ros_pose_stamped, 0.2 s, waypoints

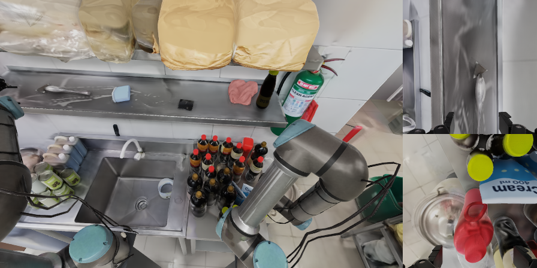R 431 -467 651, 34 -15 -93, 40 92 0, 88. L 437 727 1186, 82 1 -58, 58 1 82, 59. Camera -95 -60 1669, 65 3 -76, 9 -100 3
right_pose: {position: {x: 0.4305, y: -0.4674, z: 0.6509}, orientation: {x: 0.203, y: 0.961, z: -0.038, w: 0.185}}
right_gripper: {position: 0.0876}
left_pose: {position: {x: 0.4365, y: 0.7273, z: 1.1862}, orientation: {x: 0.623, y: 0.632, z: 0.328, w: 0.324}}
left_gripper: {position: 0.0590}

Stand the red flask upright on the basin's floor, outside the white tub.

right_pose: {position: {x: 0.4339, y: -0.4690, z: 0.6433}, orientation: {x: 0.202, y: 0.961, z: -0.038, w: 0.185}}
right_gripper: {position: 0.0874}
left_pose: {position: {x: 0.4365, y: 0.7273, z: 1.1863}, orientation: {x: 0.623, y: 0.632, z: 0.329, w: 0.324}}
left_gripper: {position: 0.0596}
